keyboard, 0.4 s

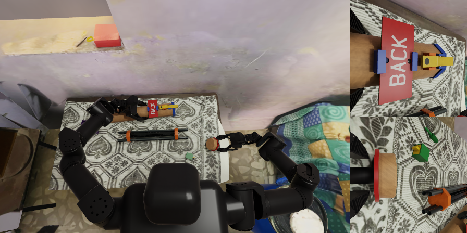R 247 1134 242, -82 57 -6, -7 0 100, 50. L -186 1115 447, 71 70 9, 12 0 -99, 78. Camera 1153, -1 94 35, 100 1 0

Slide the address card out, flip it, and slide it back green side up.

R> d9 r7 w1 L> d2 r7 x16
